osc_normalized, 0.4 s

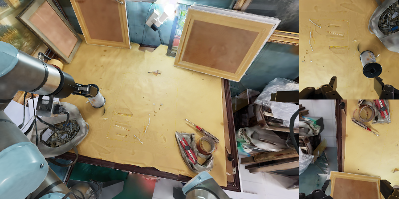R 375 -365 431, 48 0 -88, 2 100 1, 88. L 384 273 336, 35 -2 -94, 3 100 -1, 71. Camera 153 6 776, 46 5 -89, 11 -99 0

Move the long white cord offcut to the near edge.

[0.000, 0.000, 0.000, 0.000, 0.000, 0.000, -1.00, 0.030, -0.411, -0.492, 0.022, 0.185, -0.027, -0.19]
